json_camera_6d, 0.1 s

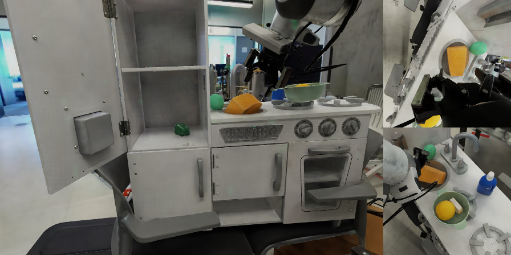R 206 -123 682, -25 76 59, -53 -62 57, 88. Camera 215, -5 -97 -24
{"arm": {"position": [0.206, -0.123, 0.682], "rotation": [-0.808, 0.170, -0.565, -0.532, -0.624, 0.573], "gripper": 0.088}}

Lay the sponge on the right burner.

{"arm": {"position": [0.192, -0.100, 0.700], "rotation": [-0.821, 0.174, -0.544, -0.517, -0.630, 0.579], "gripper": 0.087}}
